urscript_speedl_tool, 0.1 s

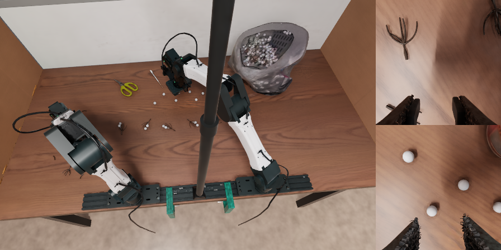R -68 803 665, -19 94 27, 79 -2 61, 33. L -467 817 402, -28 95 14, 50 2 87, 27. Camera 879, -2 86 51, 100 2 0

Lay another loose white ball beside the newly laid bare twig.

speedl(in_tool([-0.019, -0.010, 0.057, 0.00, 0.00, 0.00]), a=5) # right
rq_move(163) # right
speedl(in_tool([0.038, -0.036, 0.034, 0.06, -0.01, -0.21]), a=5) # left
rq_move(177) # left
